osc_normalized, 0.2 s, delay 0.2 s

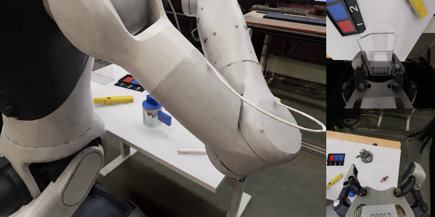R 454 -234 268, 81 14 -57, 17 -98 0, 126. L 342 256 123, -1 0 -100, -100 -6 1, 66. Camera -253 -539 490, 67 52 -53, 61 -79 0

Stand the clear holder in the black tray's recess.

[0.000, 0.000, 0.000, 0.000, 0.000, 0.000, -1.00, 0.097, -0.046, 0.005, -0.001, -0.007, 0.021, 0.61]
